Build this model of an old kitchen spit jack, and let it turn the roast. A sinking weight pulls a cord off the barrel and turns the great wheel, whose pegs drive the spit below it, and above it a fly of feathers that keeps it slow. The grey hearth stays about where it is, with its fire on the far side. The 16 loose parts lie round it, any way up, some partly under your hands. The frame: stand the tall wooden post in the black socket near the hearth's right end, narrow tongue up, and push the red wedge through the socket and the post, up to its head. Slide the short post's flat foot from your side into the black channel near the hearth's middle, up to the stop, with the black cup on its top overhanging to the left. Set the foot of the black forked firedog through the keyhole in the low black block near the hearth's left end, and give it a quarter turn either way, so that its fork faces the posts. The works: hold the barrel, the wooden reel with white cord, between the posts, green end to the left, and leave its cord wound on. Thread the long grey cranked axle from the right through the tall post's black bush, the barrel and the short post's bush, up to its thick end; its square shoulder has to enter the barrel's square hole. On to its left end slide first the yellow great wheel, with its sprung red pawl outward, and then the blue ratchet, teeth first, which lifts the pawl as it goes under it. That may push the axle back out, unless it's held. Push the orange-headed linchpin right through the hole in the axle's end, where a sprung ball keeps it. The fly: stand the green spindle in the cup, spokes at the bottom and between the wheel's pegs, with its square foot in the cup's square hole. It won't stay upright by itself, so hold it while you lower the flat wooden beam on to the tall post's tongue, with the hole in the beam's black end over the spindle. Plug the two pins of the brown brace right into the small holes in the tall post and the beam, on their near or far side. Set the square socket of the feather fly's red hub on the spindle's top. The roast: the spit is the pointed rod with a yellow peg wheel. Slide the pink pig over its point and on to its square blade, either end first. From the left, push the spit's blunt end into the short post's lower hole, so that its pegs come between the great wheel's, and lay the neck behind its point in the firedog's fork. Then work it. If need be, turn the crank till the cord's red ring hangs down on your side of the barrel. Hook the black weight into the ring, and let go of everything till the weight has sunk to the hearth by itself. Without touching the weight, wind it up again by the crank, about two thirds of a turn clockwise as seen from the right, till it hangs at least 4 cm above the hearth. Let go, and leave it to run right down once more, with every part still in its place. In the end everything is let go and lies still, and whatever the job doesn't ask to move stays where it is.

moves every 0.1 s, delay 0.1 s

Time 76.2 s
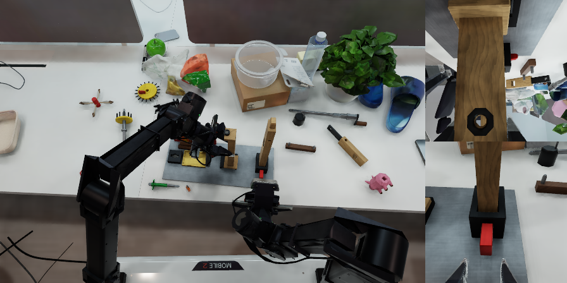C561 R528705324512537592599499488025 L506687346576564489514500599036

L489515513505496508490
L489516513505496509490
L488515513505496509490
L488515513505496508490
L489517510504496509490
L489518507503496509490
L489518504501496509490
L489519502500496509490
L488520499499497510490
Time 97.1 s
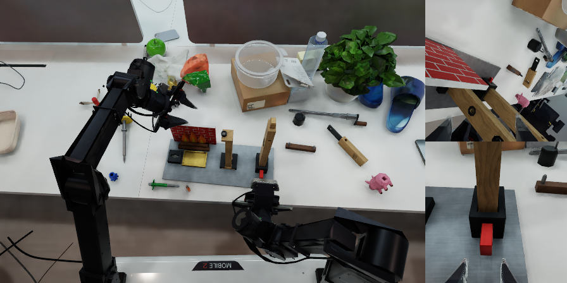C561 R528705324512537592599499488025 L474673369571569511557434549050

L486504518521514502495
L487505518521514502495
L487505518521514503500
L486506518520514503500
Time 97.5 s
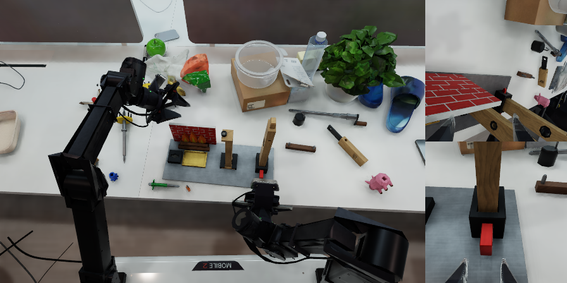C561 R528705324512537592599499488025 L469675374571569516565427523045

L485507518520514503500
L486508518520514504500
L487508518521514504500
L487508518521514504500
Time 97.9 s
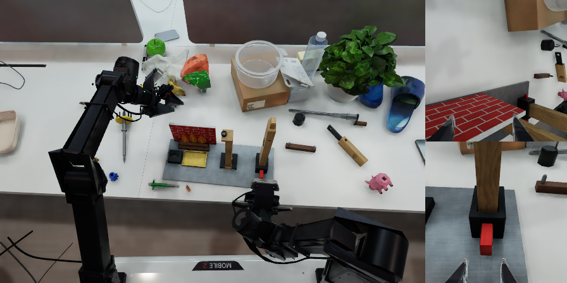C561 R528705324512537592599499488025 L463678380570568520570429496045

L486509518521513504500
L486509518520513505500
L486510518520513505500
L486512518520514506500
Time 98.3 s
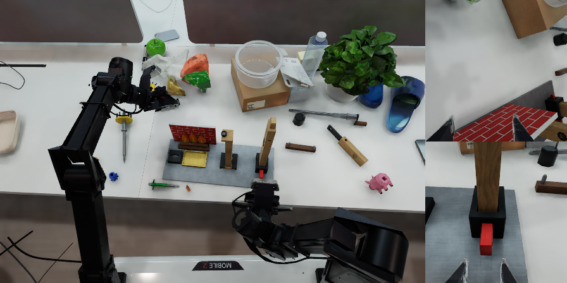C561 R528705324512537592599499488025 L457682386569568525572438470045

L485512518520514506500
L485512518521513506500
L485513518521513507500
L486514519520513507500
